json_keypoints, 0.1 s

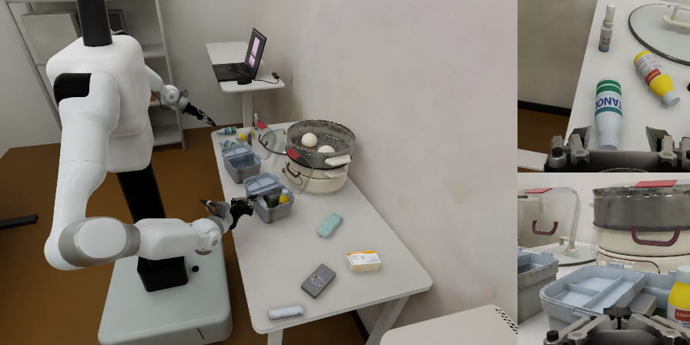R 425 -118 98, 66 72 -20, 74 -68 0, 0. L 313 566 80, 77 -4 -63, 9 -98 17, 63. Camera 268 -931 822, 16 79 -59, 98 -20 0
{"right": {"points": [345.8, -204.2, 122.2, 417.8, -110.9, 97.7, 432.6, -124.4, 97.6]}, "left": {"points": [220.4, 570.3, 155.5, 316.9, 525.1, 86.5, 309.6, 606.3, 72.7]}}

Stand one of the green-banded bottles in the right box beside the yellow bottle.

{"left": {"points": [220.0, 579.9, 154.2, 317.2, 535.6, 85.6, 308.9, 616.9, 71.4]}}
